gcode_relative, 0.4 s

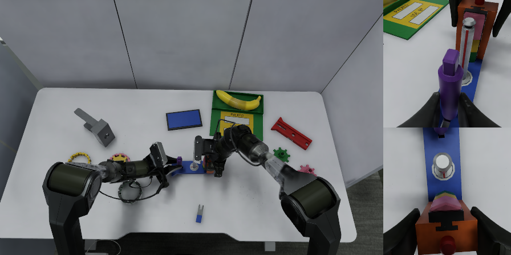R 348 -42 70, 2 26 -96, 100 0 2, 46. L 340 69 49, 32 -80 -51, -93 -37 -1, 18. Camera 17 27 952, 46 0 -89, 3 -100 2

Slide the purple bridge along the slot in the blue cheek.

T1 G91 G1 X0.2 Y0.1 Z0.0 A0.4 B0.1 C-0.1 S0.1
T2 G91 G1 X-0.3 Y-7.6 Z1.0 A-0.6 B0.1 C-0.9 S0.0
